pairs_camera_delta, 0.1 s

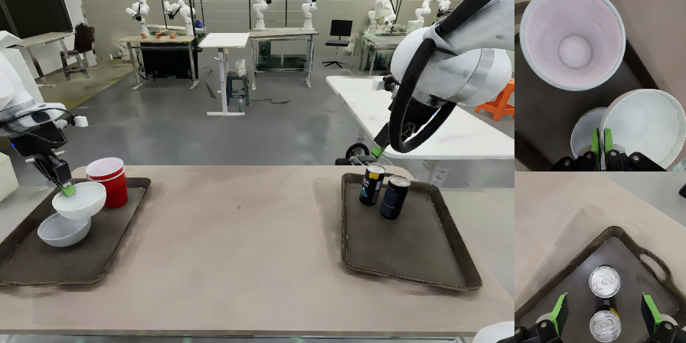R 339 -59 756, -19 64 75, 83 -31 47, 84. L -470 45 710, 23 83 50, 83 9 -55, 5. Camera 551, 0 -84 -54

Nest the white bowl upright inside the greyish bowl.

R: position x=+0 y=+0 z=+0 rotation rx=+0.1 ry=+0.0 rz=+0.0 grip=+1 | L: position x=-33 y=+9 z=-4 rotation rx=-0.1 ry=+0.0 rz=+0.3 grip=-5
